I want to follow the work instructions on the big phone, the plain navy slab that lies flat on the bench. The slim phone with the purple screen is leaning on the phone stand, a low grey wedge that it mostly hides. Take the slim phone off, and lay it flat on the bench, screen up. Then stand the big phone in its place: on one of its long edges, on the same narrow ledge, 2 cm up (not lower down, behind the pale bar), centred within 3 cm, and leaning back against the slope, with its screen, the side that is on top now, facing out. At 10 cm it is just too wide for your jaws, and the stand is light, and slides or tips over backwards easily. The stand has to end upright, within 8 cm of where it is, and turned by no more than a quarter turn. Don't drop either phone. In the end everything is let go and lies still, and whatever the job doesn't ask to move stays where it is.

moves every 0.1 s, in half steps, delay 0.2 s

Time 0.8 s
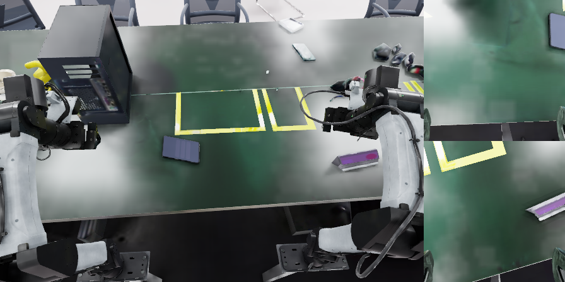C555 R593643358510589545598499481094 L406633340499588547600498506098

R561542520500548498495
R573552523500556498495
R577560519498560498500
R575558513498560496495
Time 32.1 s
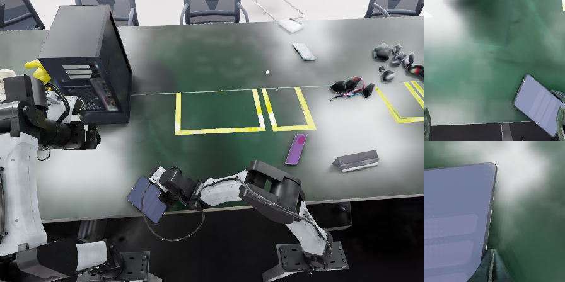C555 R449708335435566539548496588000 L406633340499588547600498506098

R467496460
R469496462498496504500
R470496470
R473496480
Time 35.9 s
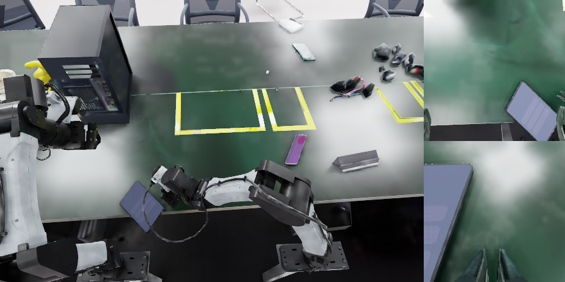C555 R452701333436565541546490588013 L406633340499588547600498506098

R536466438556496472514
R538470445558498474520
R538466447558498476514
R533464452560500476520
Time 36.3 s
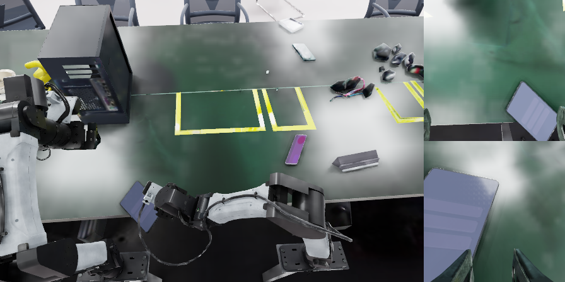C555 R453693320437559551537465586037 L406633340499588547600498506098

R531466456560500478514
R531476464560500478518
R532492470560500474511
R531516482560500470515
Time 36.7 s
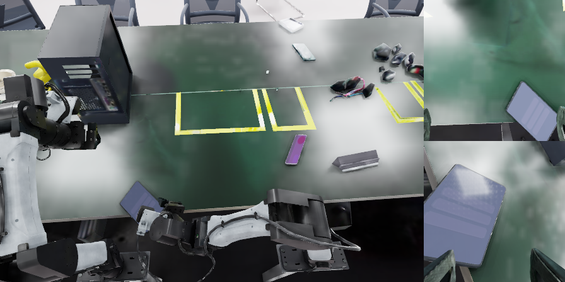C555 R453689310439549562529440575063 L406633340499588547600498506098

R531540488561502466510
R532560498557502462513
R532560504553502462509
R530552508545502465500
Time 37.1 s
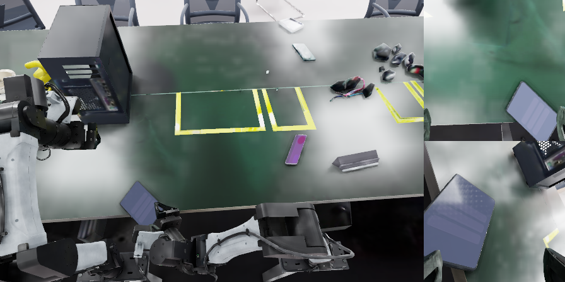C555 R452689304438533572524421557082 L406633340499588547600498506098

R530538508532502468500
R526534504528502472508
R522528502523502480508
R522534502524500478500
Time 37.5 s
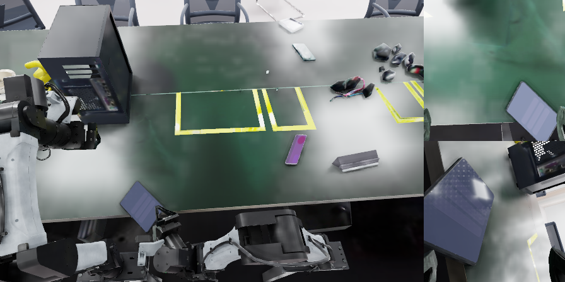C555 R452694305441525577516410541091 L406633340499588547600498506098

R522536502522500477500
R522534502522500477500
R522534502522500477500
R522530500518502479500
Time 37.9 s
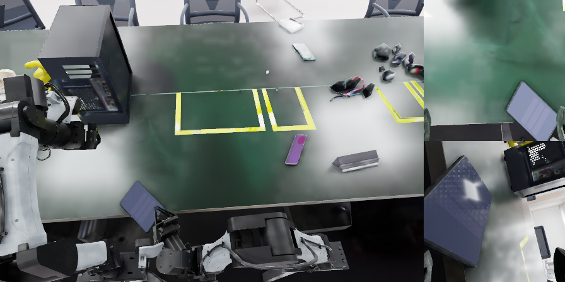C555 R452697305440519578513407533096 L406633340499588547600498506098

R522526500513502481500
R522518500509502487500
R520512499507502488500
R520514499505502488500
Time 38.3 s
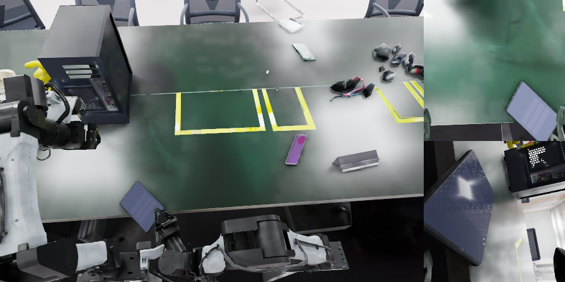C555 R452699305441517579508404527096 L406633340499588547600498506098

R520514499505504490500
R518512501503502492500
R512508501502502494500
R506504500
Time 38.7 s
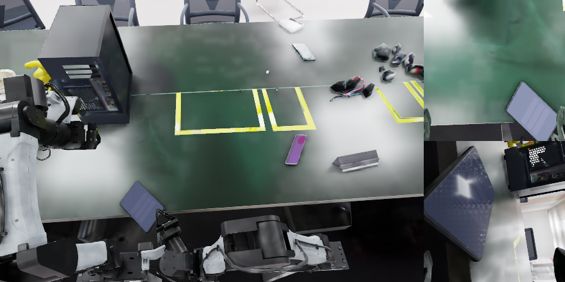C555 R454700305442517579506403525096 L406633340499588547600498506098

hold
hold
hold
hold
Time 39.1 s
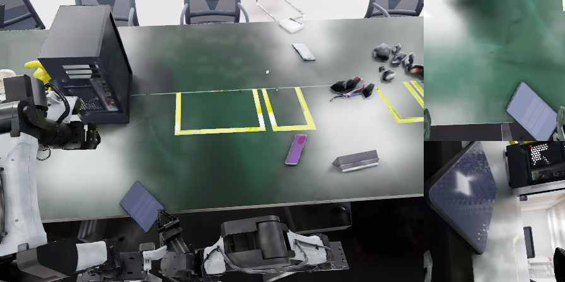C555 R455701305443518580504403524096 L406633340499588547600498506098

R483502507
R469508514
R459506519
R451502519
R452494525
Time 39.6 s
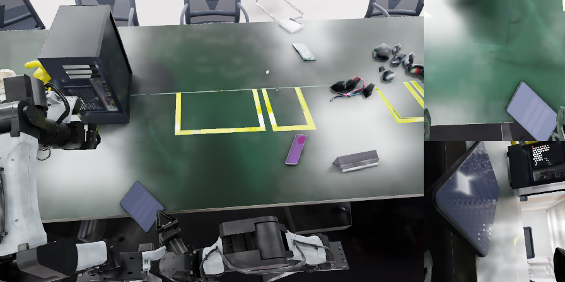C555 R453702305443518580503403524096 L406633340499588547600498506098

R500500500500500500500
R500500500500500500500
R504498500
R502496500
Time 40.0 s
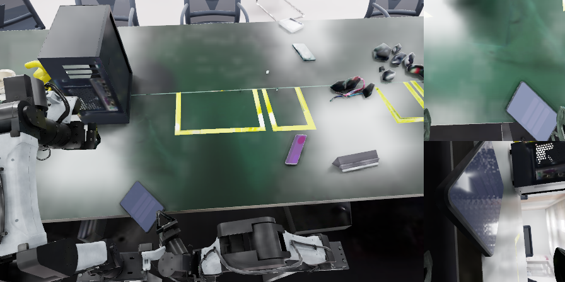C555 R454704306444519581500403523096 L406633340499588547600498506098

R500496500
R500494500
R498494500
R504488500491500513500
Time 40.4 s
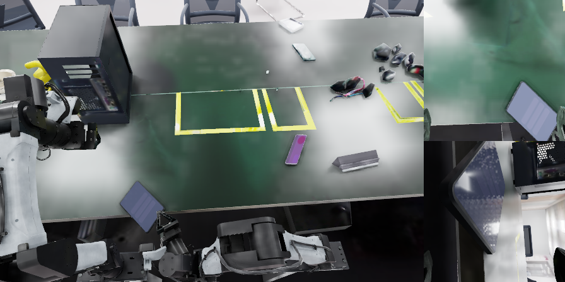C555 R455704306444519581500403523096 L406633340499588547600498506098

R508480503484502523500
R512476507478504531500
R503462508473504538500
R497456510475504538500
R495464512478502534500
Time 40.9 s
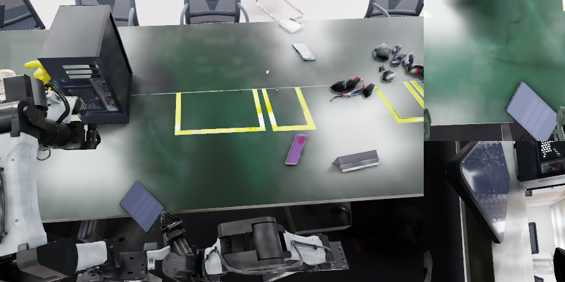C555 R458706306445521581504404528096 L406633340499588547600498506098

R495474518480500529500
R496480524482502527500
R492474522486502523500
R491472515489500519500
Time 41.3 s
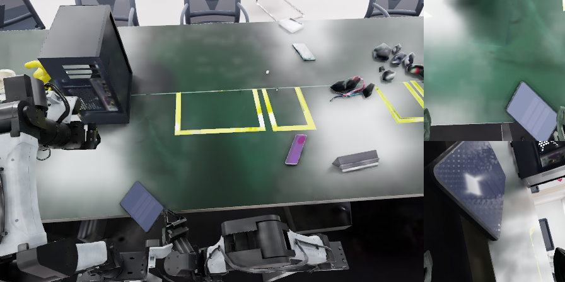C555 R458705306444522580515408536096 L406633340499588547600498506098

R491474509493500516500
R491472509493500514500
R491472509495500512500
R491472509495500512500
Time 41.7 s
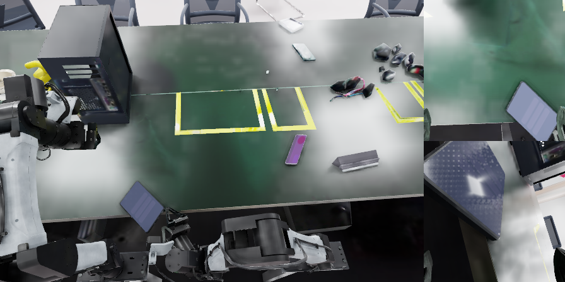C555 R458706307443522579519410539096 L406633340499588547600498506098

R493476508497500510500
R496484506498500506500
R498494502
hold
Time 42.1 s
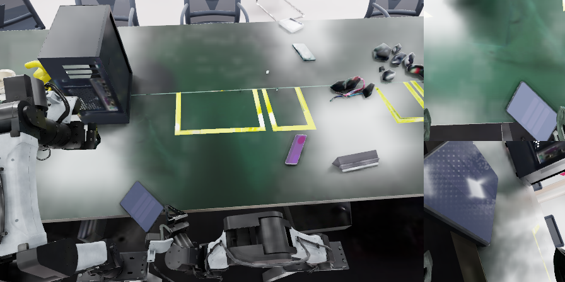C555 R457703309442521579523412540096 L406633340499588547600498506098

hold
hold
hold
hold
hold
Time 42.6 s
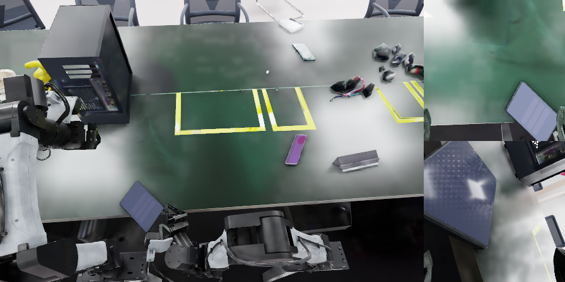C555 R457702309442521579524412541096 L406633340499588547600498506098

R494504504
R490508505
R483512507
R477516506502500498500
R470520506
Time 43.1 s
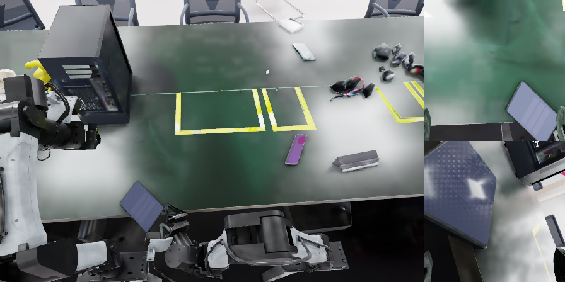C555 R457702309442521579524412541096 L406633340499588547600498506098

R470528506502500494500
R470534506503500492500
R467532508503498492500
R466530506502498494500
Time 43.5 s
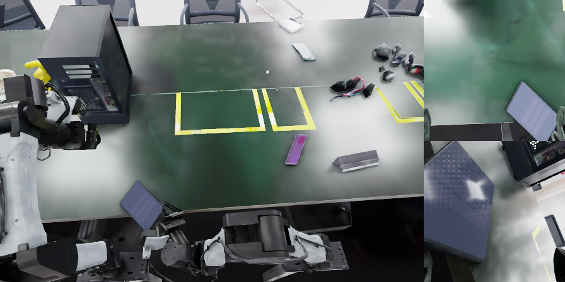C555 R454701310442520579526413541096 L406633340499588547600498506098

R466530506503498492500
R466530506503498492500
R468528506500498494500
R472526504
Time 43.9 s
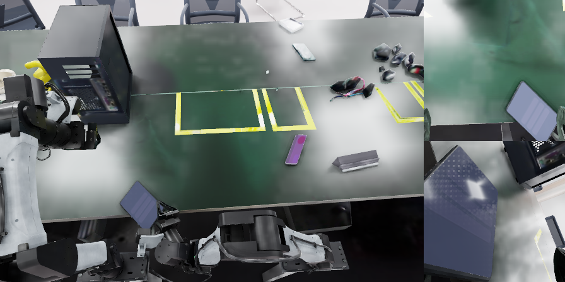C555 R449702312443520579525412541096 L406633340499588547600498506098

R478522502
R482518501500500494494
R484514499501500492494
R484508499503498492487
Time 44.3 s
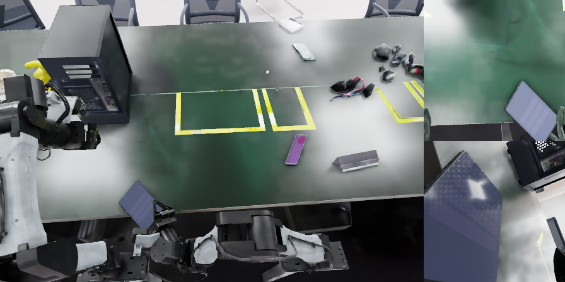C555 R447703312443522579523412541095 L406633340499588547600498506098

R484502497505498492490
R482496497509496491481
R480486497511496489485
R478482496515496485477
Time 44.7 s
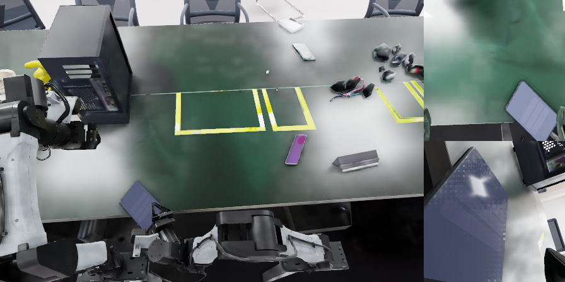C555 R446705312443524579518410541078 L406633340499588547600498506098

R476478494517494485483
R476472494517494485476
R478472494517494483483
R478468494517494485477
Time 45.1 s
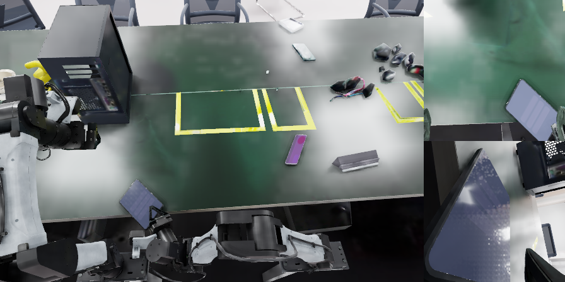C555 R446704312443525578508407536047 L406633340499588547600498506098

R478464494517494489484
R478460494515496491482
R478456496513496493489
R478448498510498499487
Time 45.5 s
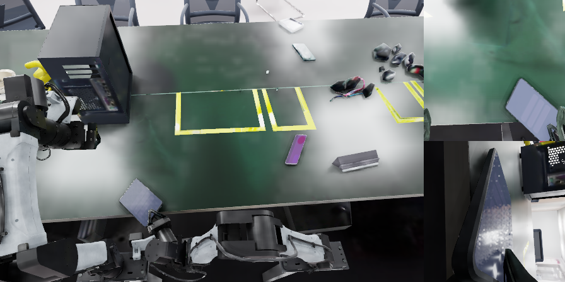C555 R445704312444526578496405530017 L406633340499588547600498506098

R482458499508496499489
R486470501506496496492
R488472503504496496493
R499458514502496500493
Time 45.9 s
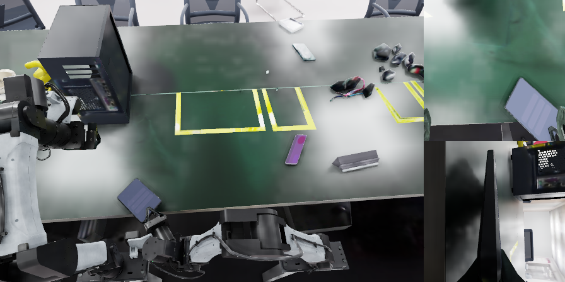C555 R444699313445524580495403525009 L406633340499588547600498506098

R510446523
R522436532
R526430534502500506493
R515444521
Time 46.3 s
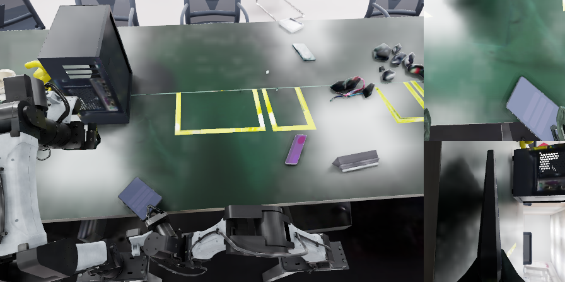C555 R446696315444526578491404525009 L406633340499588547600498506098

R503464508
R496480498
R496486496
R496484498
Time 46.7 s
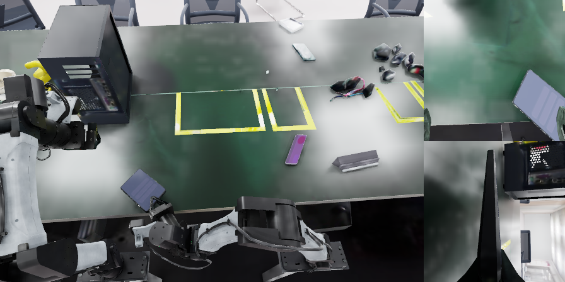C555 R449690319443525579493404525009 L406633340499588547600498506098

R496484498
R496484498
R496484498
R496484498
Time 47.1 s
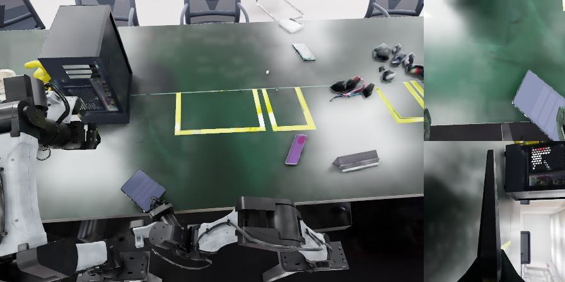C555 R449690319443525578492404525009 L406633340499588547600498506098

R498486498
R498490500
R498494500
hold
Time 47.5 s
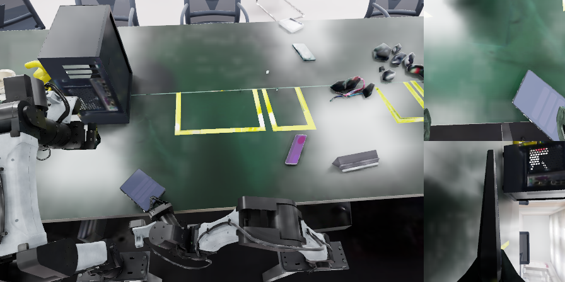C555 R449689319443524578492403525009 L406633340499588547600498506098

hold
hold
hold
hold
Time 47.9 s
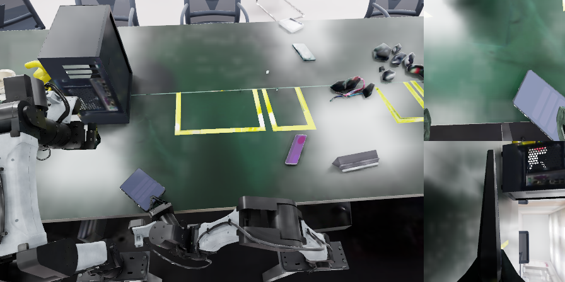C555 R449689319443524579493403524009 L406633340499588547600498506098

hold
R512492527498510504493
R526486554496518506493
R535480573491524507493
R546476587489530511493
R550476588489532515493
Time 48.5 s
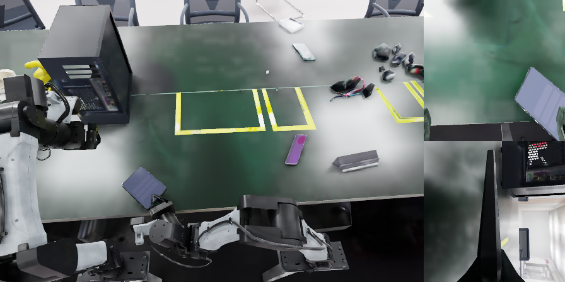C555 R451688322446525581493403525009 L406633340499588547600498506098

R549476580491532515493
R551480576491532515493
R555480574491532515493
R557478576493532518493
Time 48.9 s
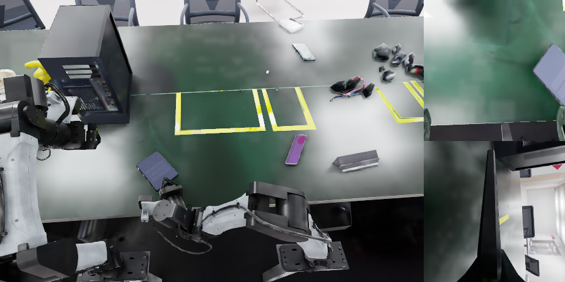C555 R459686335459527587501405530009 L406633340499588547600498506098

R559476574493532520493
R563480573493534518493
R563484569493534516493
R565482567495534518493
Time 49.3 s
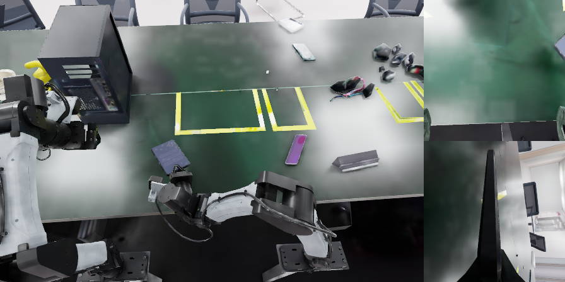C555 R468684347472529592511406533009 L406633340499588547600498506098

R568480565497534518493
R570480563499534518493
R574482559499534518493
R578484558499536516493
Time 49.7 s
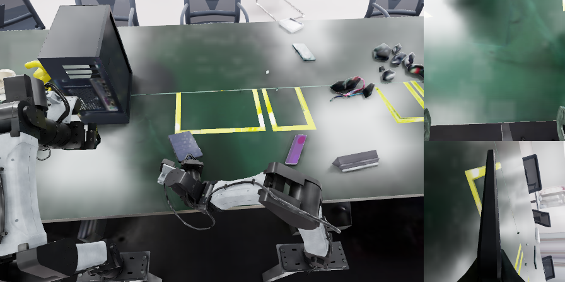C555 R478682357486531594521408534009 L406633340499588547600498506098

R580484556499536516493
R583484552501536516493
R583482550503536518493
R581484546503536516493
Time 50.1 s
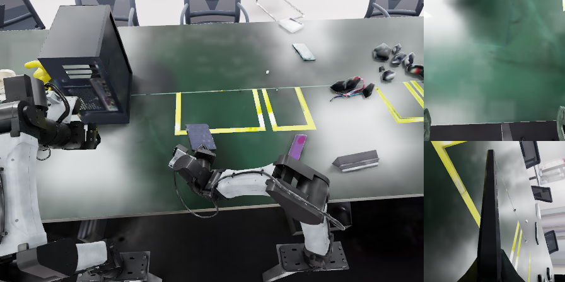C555 R490681366501533595531410531009 L406633340499588547600498506098

R585486542503536514493
R587488540505536514493
R587486540505536514493
R592486535505538514493
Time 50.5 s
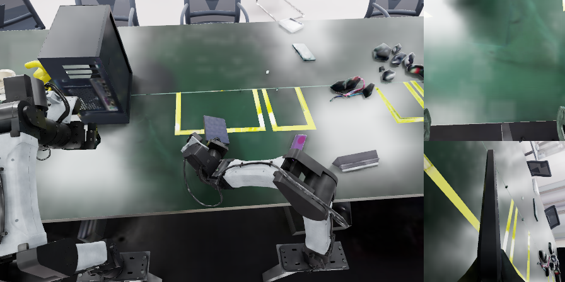C555 R503680373515533593541412525009 L406633340499588547600498506098

R594488531507538513493
R590484530509536515493
R592484525509536513493
R597488521507538511493
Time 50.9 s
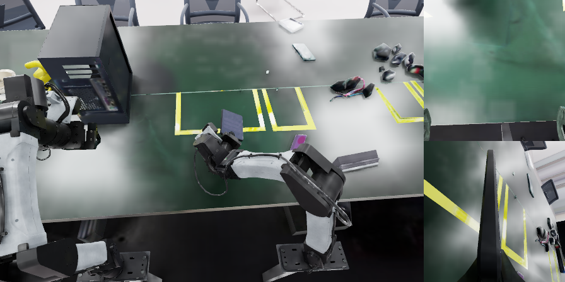C555 R516679378529534589550415516009 L406633340499588547600498506098

R595490517507538509493
R595490515509538509493
R595484515513538511493
R593482513515536509493
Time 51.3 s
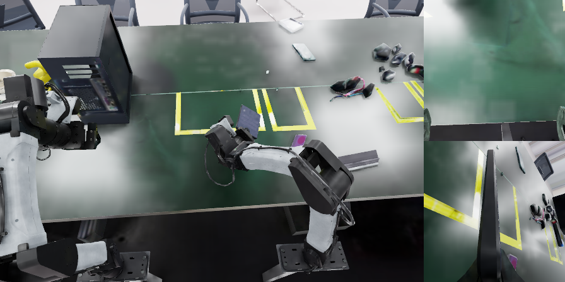C555 R531678381543535583555417506009 L406633340499588547600498506098

R596482509516538507493
R600488501512538505493
R598492497510538505493
R599490495514538505493
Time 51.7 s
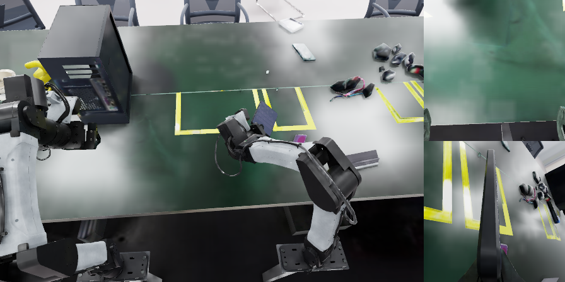C555 R544676384555534577560420492009 L406633340499588547600498506098

R597486495516538505493
R593486493516536503493
R595488487516536501493
R597488483516538499493
